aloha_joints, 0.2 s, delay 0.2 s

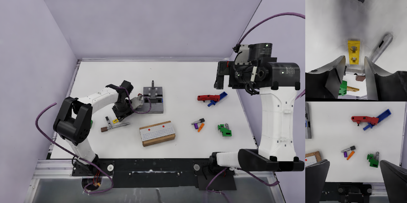R joints -1 80 111 -82 0 -3, 277 -307 343, 63 -1 -78, 0 -100 1, 90. L joints -26 104 67 -51 1 35, 274 197 28, 2 -1 -100, -87 -49 -1, 38. Camera -109 13 853, 51 -1 -86, -1 -100 1
[-0.458, 1.807, 1.167, -0.896, 0.010, 0.618, 0.41, -0.025, 1.388, 1.935, -1.430, -0.006, -0.052, 0.99]

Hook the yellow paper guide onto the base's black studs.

[-0.449, 1.828, 1.151, -0.883, 0.009, 0.633, 0.42, -0.025, 1.388, 1.935, -1.430, -0.006, -0.052, 0.99]
